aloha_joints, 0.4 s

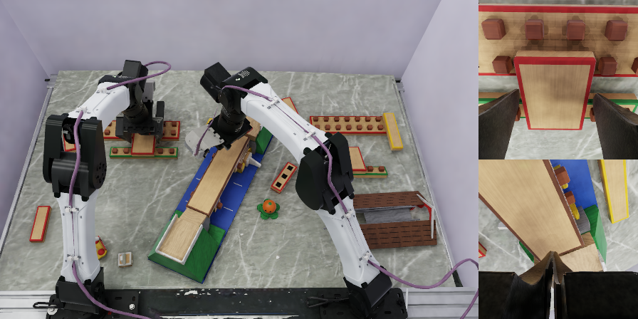R joints 38 135 132 -79 -5 -94, 404 -13 122, 8 17 -98, 73 66 17, 0. L joints -10 128 101 -49 -1 -8, 463 239 35, 28 -3 -96, -1 -100 2, 76. Camera -189 9 974, 52 -4 -85, -2 -100 3
[-0.170, 2.239, 1.767, -0.858, -0.017, -0.134, 0.87, 0.660, 2.355, 2.302, -1.375, -0.092, -1.642, 0.00]

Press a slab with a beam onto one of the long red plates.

[-0.171, 2.207, 1.809, -0.966, -0.019, -0.133, 0.91, 0.660, 2.355, 2.302, -1.375, -0.092, -1.642, 0.00]
